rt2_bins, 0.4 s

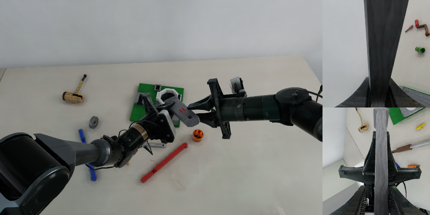R 307 -79 233, 31 81 -50, -50 -31 -81, 28. L 370 -25 168, 71 -68 -18, -50 -31 -81, 16. Camera -2 27 714, 56 -3 -83, -5 -100 0

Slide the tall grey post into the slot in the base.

0 122 87 133 107 120 126 183 140 142 119 114 153 149 254
